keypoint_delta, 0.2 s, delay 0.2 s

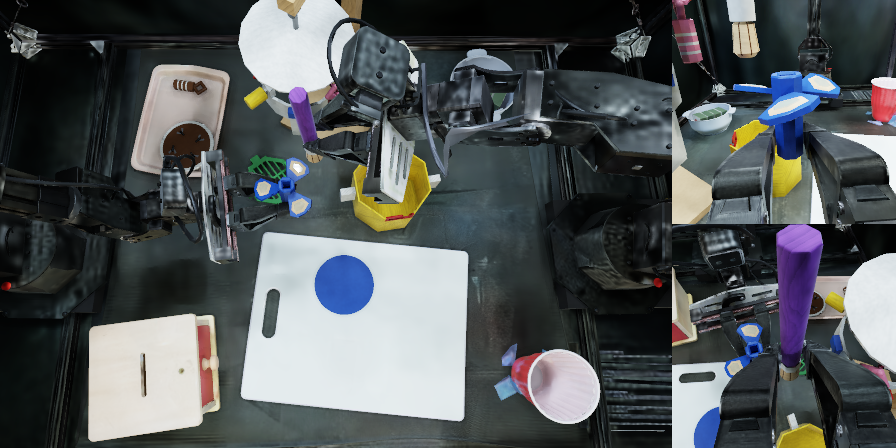R -18 417 202, -84 53 14, 13 -5 99, 15. L -55 534 171, 99 -10 13, 14 1 -99, 18. Camera 721, 1 97 24, 100 -1 0

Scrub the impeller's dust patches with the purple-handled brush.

R492500494501495514498498485 L500500500498500517502500483
